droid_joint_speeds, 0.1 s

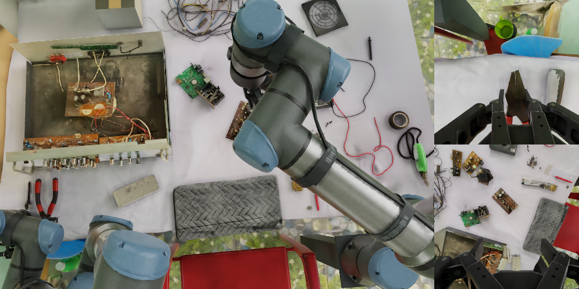R joints -38 -103 -63 -105 90 123, 456 -35 413, 0 0 -100, -95 -32 0, 88. L joints -18 -68 -153 -50 90 -107, 199 592 36, 0 0 -100, 2 100 0, 31. Camera 171 52 1222, 20 -2 -98, -8 -100 0

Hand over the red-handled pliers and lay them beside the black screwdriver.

[-0.10, 0.05, -0.65, 0.61, 0.00, -0.86, 0.00, 0.00, 0.00, 0.00, 0.00, 0.00, 0.00, 1.00]
